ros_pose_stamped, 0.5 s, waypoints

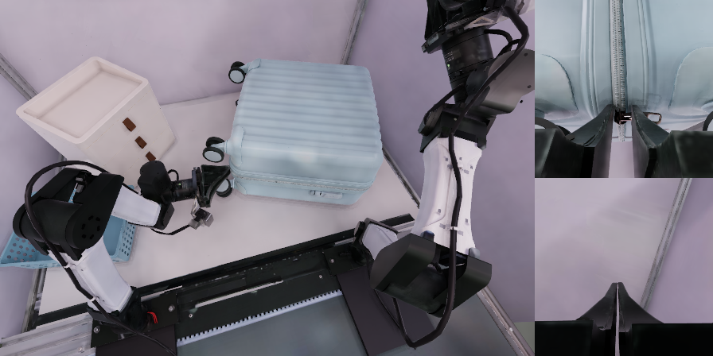R 274 -400 534, 82 9 57, -9 -96 28, 0. L 294 10 126, -5 -100 -5, 0 5 -100, 13. Camera -116 3 720, 51 -15 -85, -27 -96 0
right_pose: {position: {x: 0.2739, y: -0.4001, z: 0.5344}, orientation: {x: 0.451, y: 0.103, z: 0.880, w: 0.105}}
right_gripper: {position: 0.0000}
left_pose: {position: {x: 0.2943, y: 0.0104, z: 0.1263}, orientation: {x: -0.018, y: -0.724, z: 0.690, w: 0.017}}
left_gripper: {position: 0.0129}

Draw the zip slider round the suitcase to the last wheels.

right_pose: {position: {x: 0.2823, y: -0.4050, z: 0.5215}, orientation: {x: 0.456, y: 0.098, z: 0.881, w: 0.086}}
left_pose: {position: {x: 0.2255, y: -0.0472, z: 0.1306}, orientation: {x: -0.053, y: -0.724, z: 0.686, w: 0.050}}
left_gripper: {position: 0.0000}
